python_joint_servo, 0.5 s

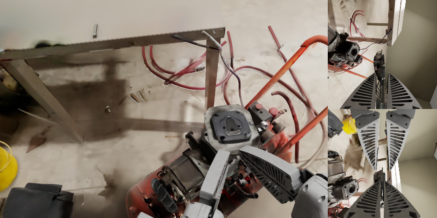R joints 37 -55 -125 -124 1 -21 -19, 568 74 851, 62 72 -29, 34 9 94, 4. L joints 80 -16 5 -141 -87 15 41, 538 118 858, 93 -19 -31, 33 8 94, 30. Camera 363 142 1353, 47 19 -86, 21 -97 -10
right.servo_j([0.651, -0.963, -2.178, -2.167, 0.024, -0.359, -0.335])
right.gripper.move(0.004)
left.servo_j([1.390, -0.271, 0.085, -2.453, -1.521, 0.263, 0.722])
left.gripper.move(0.030)

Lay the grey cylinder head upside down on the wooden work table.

right.servo_j([0.651, -0.961, -2.178, -2.167, 0.024, -0.359, -0.337])
right.gripper.move(0.000)
left.servo_j([1.363, -0.246, 0.112, -2.415, -1.533, 0.198, 0.709])
